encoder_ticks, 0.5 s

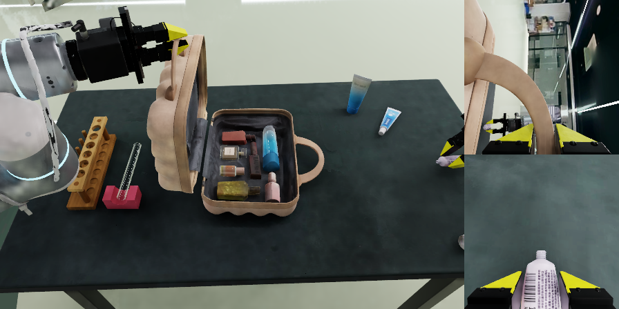R joints 25 -26 -42 96 -3 28 -106, 628 -503 49, -7 49 -87, 99 12 -1, 29. L joints 58 -50 -71 122 13 75 -12, 649 123 376, 35 -94 -2, -2 -3 100, 14. Camera 99 20 699, 65 2 -76, 0 -100 -3
2336,1750,1571,3146,2015,2367,842,29,2709,1479,1244,3431,2195,2903,1913,14

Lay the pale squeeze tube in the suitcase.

2479,1819,1584,3232,1969,2356,988,0,2709,1479,1244,3431,2195,2903,1913,0
